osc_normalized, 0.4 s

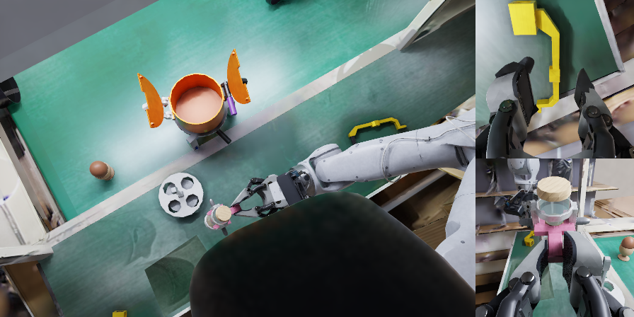R 236 5 255, -3 98 21, 100 3 0, 14. L 90 443 71, -4 -12 -99, -94 35 0, 38. Camera 192 19 1037, 18 -7 -98, -37 -93 0

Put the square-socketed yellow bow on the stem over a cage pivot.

[0.000, 0.000, 0.000, 0.000, 0.000, 0.000, 0.95, -0.007, -0.015, -0.171, 0.000, 0.000, 0.000, 0.38]
